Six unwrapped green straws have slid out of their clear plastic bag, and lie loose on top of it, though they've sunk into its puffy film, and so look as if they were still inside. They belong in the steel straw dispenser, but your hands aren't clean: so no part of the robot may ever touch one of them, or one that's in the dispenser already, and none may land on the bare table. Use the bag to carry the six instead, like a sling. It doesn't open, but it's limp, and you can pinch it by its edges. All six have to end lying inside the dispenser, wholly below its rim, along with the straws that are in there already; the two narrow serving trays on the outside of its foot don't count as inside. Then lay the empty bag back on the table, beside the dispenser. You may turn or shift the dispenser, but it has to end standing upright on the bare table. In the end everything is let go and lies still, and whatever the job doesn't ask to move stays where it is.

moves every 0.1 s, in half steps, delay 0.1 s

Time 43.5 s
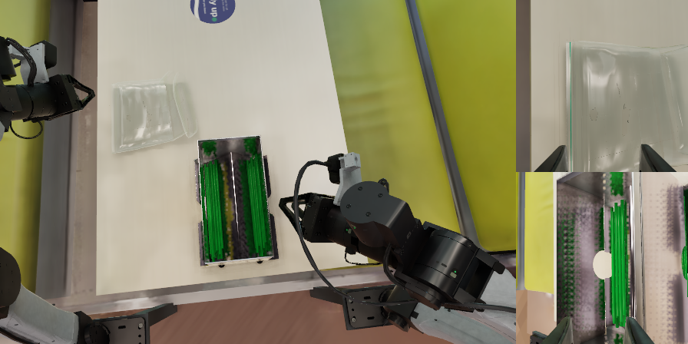C574 R520645280437565543574567506028 L420671341532580550591458509038

L503460485
L501458491
L501456496
L501456496506500502500
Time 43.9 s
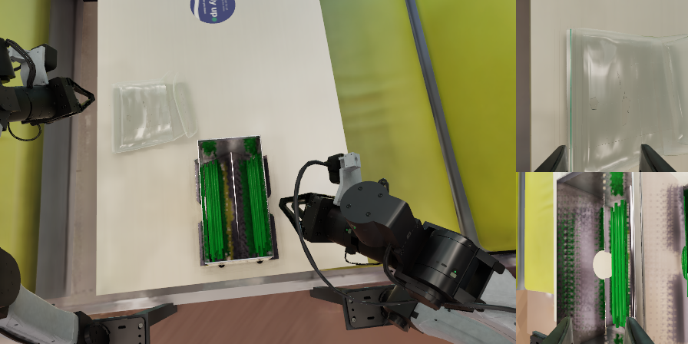C574 R520645280437565543574567506028 L420671339533582547590458510038

L499458497506500502500
L498470499
L499490497
L499506497
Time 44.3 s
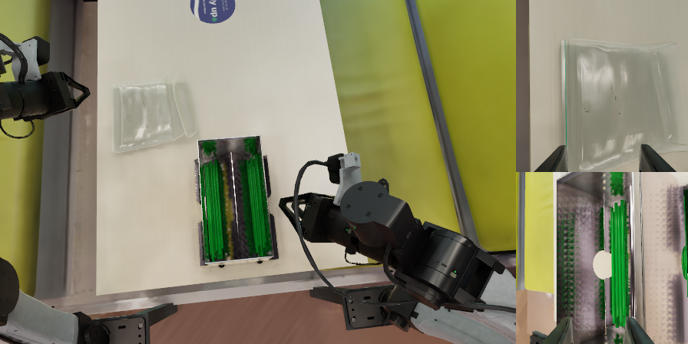C574 R520645280437565543574567506028 L420665339532580551591459508038

L499512497
L500510500
L500510500
L500510500
L500510500
L500508500
L500508500
L500508500
L500508500
L500508500
L500508500
L500508500
L500508500
L500508500
L500506500
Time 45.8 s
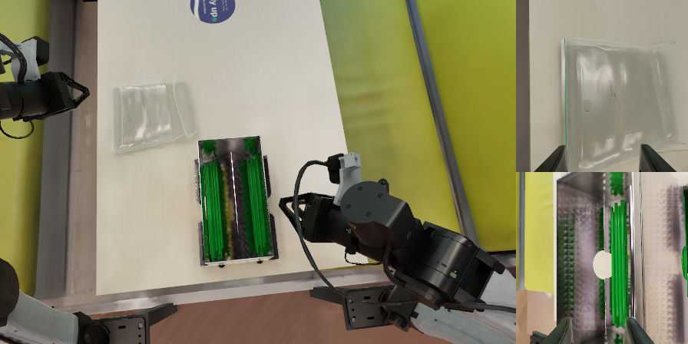C574 R520645280437565543574567506028 L420665339532581550591459509038

hold
hold
hold
hold
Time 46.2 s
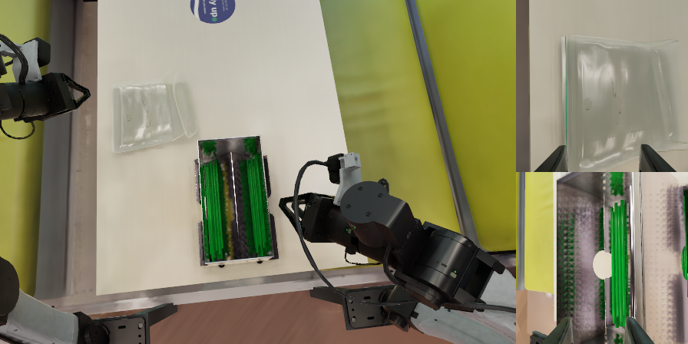C574 R520645280437565543574567506028 L420666339532581549591458509038

done
